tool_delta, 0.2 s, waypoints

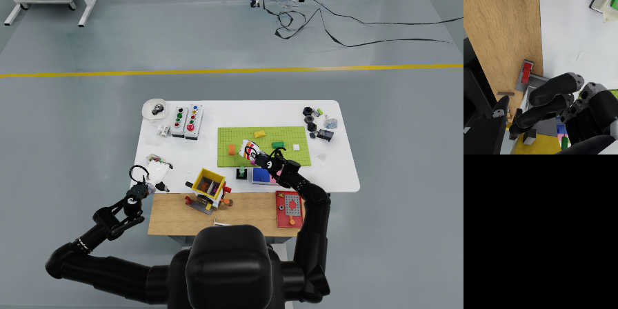R 98 1090 553, 11 99 10, -92 6 38, 41, tips -72 107 181, -80 176 201, -69 120 145, -87 120 134, -108 124 126. L -270 987 373, 35 94 -1, 5 0 100, 91, tips -2 116 175, -4 226 176, 17 143 132, 32 153 122, 53 161 116. Camera 1193, 0 89 45, 100 0 0

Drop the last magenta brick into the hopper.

R481485535503493500506t500501500 L500500500500500500503i500500500r500500500
